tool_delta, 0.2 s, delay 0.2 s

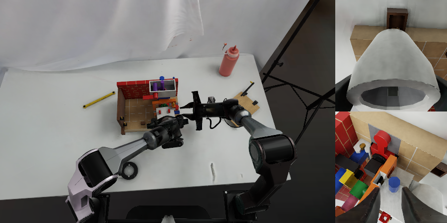R 65 816 384, -75 61 25, 12 50 -86, 24. L -10 821 335, -7 87 49, -99 -1 -13, 78. Camera 940, -1 91 42, 100 1 0

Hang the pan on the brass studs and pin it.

R495503487499499500501 L500500500500500500459
